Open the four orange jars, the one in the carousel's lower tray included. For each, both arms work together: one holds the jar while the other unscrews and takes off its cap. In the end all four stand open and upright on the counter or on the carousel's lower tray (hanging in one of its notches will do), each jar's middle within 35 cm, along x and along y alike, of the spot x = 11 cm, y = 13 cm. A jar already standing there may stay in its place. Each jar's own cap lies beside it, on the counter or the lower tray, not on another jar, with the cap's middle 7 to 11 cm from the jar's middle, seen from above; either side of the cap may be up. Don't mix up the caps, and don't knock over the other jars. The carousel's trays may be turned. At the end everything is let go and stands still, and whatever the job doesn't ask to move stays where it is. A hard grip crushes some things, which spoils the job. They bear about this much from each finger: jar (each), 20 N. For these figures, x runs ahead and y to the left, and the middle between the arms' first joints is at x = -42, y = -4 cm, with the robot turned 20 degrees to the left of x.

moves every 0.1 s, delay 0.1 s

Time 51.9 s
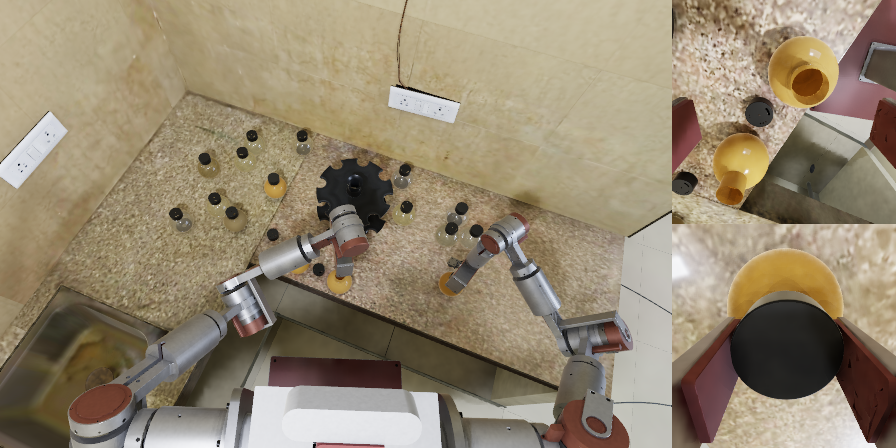C564 R600805351499600501565500576040e654757296 L507785358501600500514500401084e441741323

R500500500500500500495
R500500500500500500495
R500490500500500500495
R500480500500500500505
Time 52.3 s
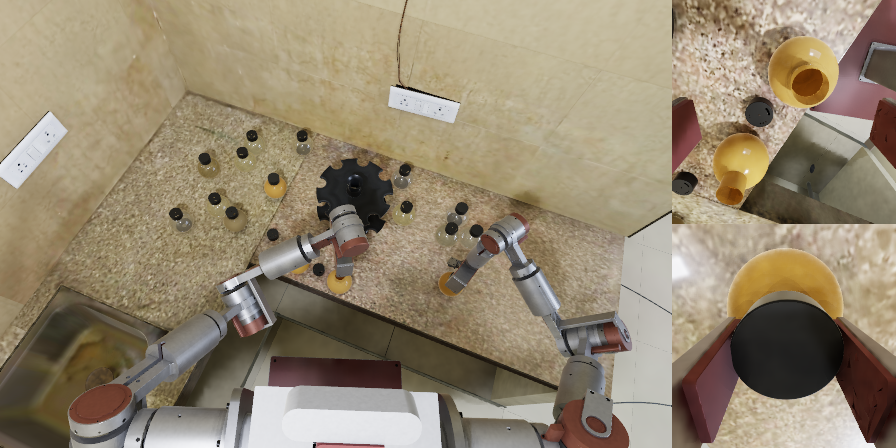C564 R601804351500600500565500576040e654756297 L507785358501600500514500401084e441741323

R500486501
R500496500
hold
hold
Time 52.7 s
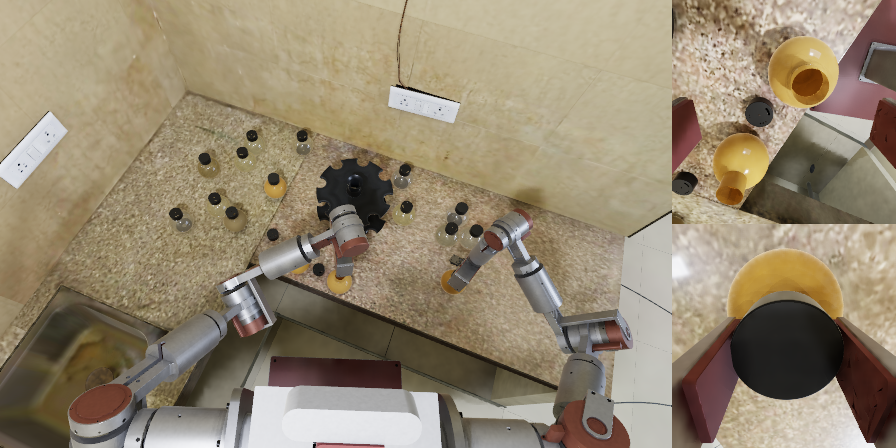C564 R601800352500600500565500576040e651758297 L507785358501600500514500401084e441741323

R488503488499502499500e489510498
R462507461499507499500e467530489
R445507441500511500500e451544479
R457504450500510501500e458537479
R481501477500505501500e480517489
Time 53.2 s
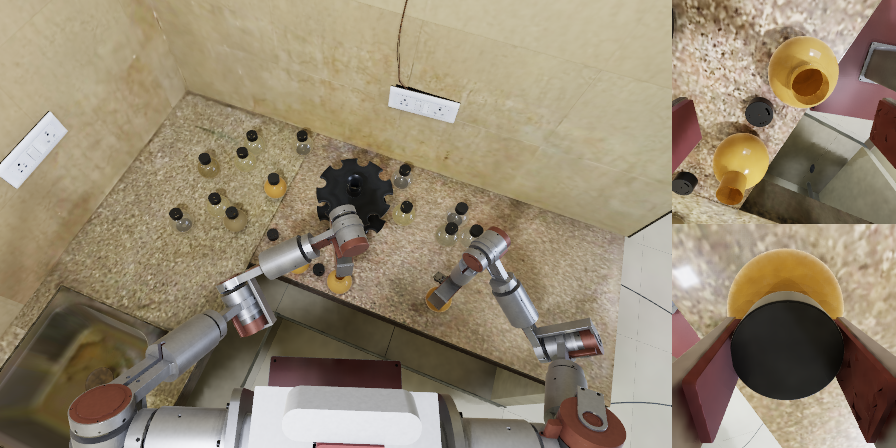C564 R583802333500600500574500567040e640767293 L507785358501600500514500401084e441741323

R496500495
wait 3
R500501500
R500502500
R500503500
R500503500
